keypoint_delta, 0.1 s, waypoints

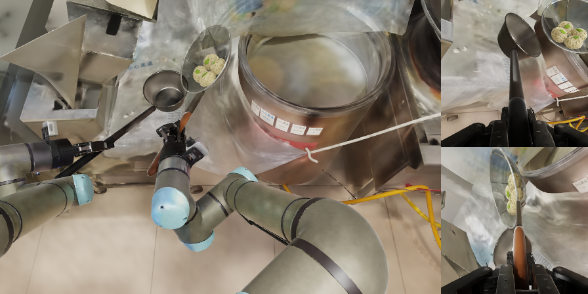R -134 780 438, -6 46 89, 56 75 -35, 18. L -355 859 427, 66 59 46, 73 -66 -20, 24. Camera 1681, -2 90 44, 100 2 0

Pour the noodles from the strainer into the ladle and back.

R500500499511514494491487507 L501499500482515507517483497
